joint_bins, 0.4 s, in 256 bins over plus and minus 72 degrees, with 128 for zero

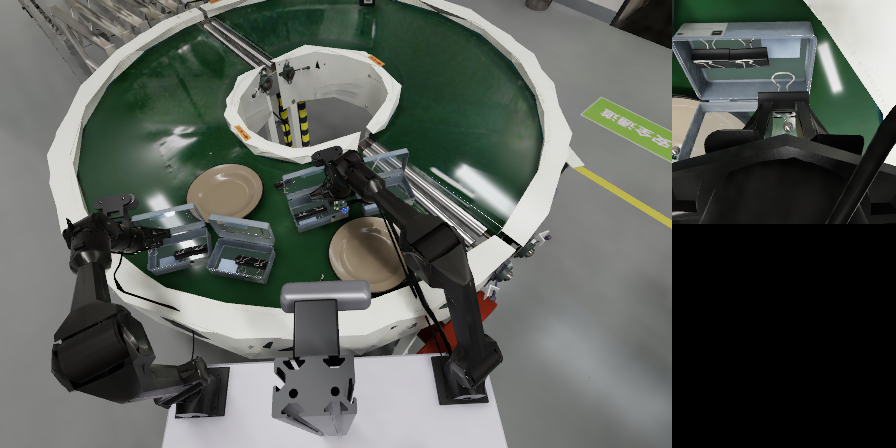R joints 34 126 -114 -8 63 19, 457 -43 96, 36 8 -93, -28 96 -2, 19. L joints 27 82 -62 -8 50 19, 318 438 133, 42 11 -90, -21 98 2, 19. Camera -128 -18 877, 54 -2 -84, -6 -100 -2

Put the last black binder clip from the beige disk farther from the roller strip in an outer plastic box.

128 130 128 128 127 127 0 128 131 130 128 123 129 0
